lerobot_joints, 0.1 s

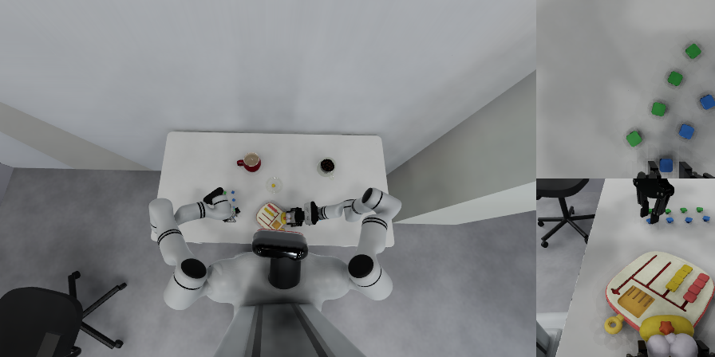R joints 56 89 -32 67 58 39 -172, 235 -86 26, 3 70 -71, 100 -4 0, 52. L joints -45 -88 157 91 126 63 74, 250 195 24, 0 0 -100, 54 -84 0, 26. Camera 46 22 1264, 30 -1 -95, -3 -100 0
{"right_j1.pos": 56.4, "right_j2.pos": 88.8, "right_j3.pos": -32.2, "right_j4.pos": 66.7, "right_j5.pos": 58.0, "right_j6.pos": 39.3, "right_j7.pos": -172.3, "right_grip.pos": 84, "left_j1.pos": -44.8, "left_j2.pos": -88.1, "left_j3.pos": 156.5, "left_j4.pos": 91.2, "left_j5.pos": 125.7, "left_j6.pos": 62.7, "left_j7.pos": 73.5, "left_grip.pos": 42}

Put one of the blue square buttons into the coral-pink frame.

{"right_j1.pos": 56.4, "right_j2.pos": 88.8, "right_j3.pos": -32.2, "right_j4.pos": 66.7, "right_j5.pos": 58.0, "right_j6.pos": 39.3, "right_j7.pos": -172.3, "right_grip.pos": 75, "left_j1.pos": -44.5, "left_j2.pos": -89.4, "left_j3.pos": 157.1, "left_j4.pos": 89.3, "left_j5.pos": 126.2, "left_j6.pos": 61.7, "left_j7.pos": 74.1, "left_grip.pos": 43}
